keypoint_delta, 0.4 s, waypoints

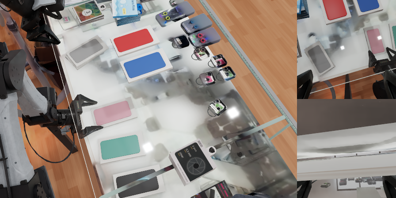R -192 850 376, 82 51 28, -28 -9 96, 98. L -273 565 535, 54 84 5, 11 -1 -99, 97. Camera 874, 0 89 46, 100 0 0

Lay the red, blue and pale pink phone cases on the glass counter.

R498504498499504498477528502 L499501499502499498501498507
